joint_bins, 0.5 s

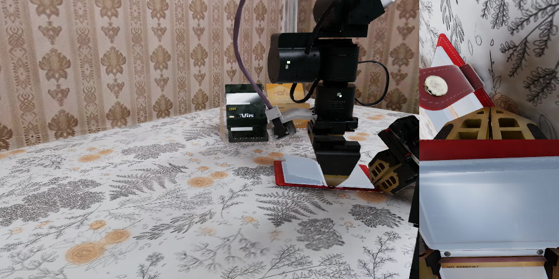R joints 55 128 96 -58 0 18, 242 37 17, 0 -1 -100, 60 -80 0, 84. L joints -77 101 44 -16 -36 28, 164 22 13, 62 -10 -78, -77 13 -63, 0. Camera -8 536 228, 69 -65 -30, -69 -73 0

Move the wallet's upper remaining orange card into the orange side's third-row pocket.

126 136 148 116 128 126 222 128 127 127 129 128 128 0
